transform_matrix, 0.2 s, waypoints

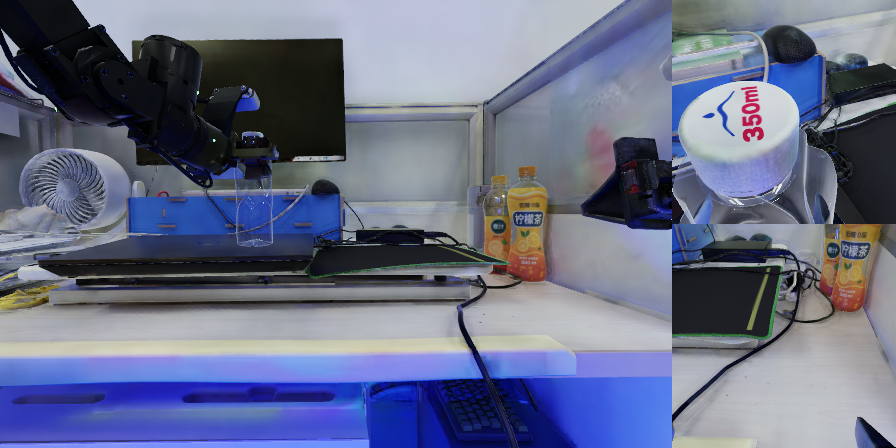R 242 -282 143, 97 7 -23, 7 -100 -3, 88. L 484 113 205, 91 -34 -22, -36 -93 -4, 51. Camera -35 -22 143, 100 1 -4, 1 -100 -1
right matrix: 0.231 0.068 0.971 0.242 -0.015 -0.997 0.073 -0.282 0.973 -0.031 -0.229 0.143; gripper: 0.088
left matrix: 0.188 -0.359 0.914 0.484 -0.117 -0.932 -0.342 0.113 0.975 -0.043 -0.217 0.205; gripper: 0.051

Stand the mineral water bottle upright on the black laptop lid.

right matrix: 0.231 0.068 0.971 0.242 -0.015 -0.997 0.073 -0.283 0.973 -0.031 -0.229 0.143
left matrix: 0.186 -0.359 0.915 0.484 -0.116 -0.932 -0.342 0.113 0.976 -0.043 -0.215 0.205; gripper: 0.084
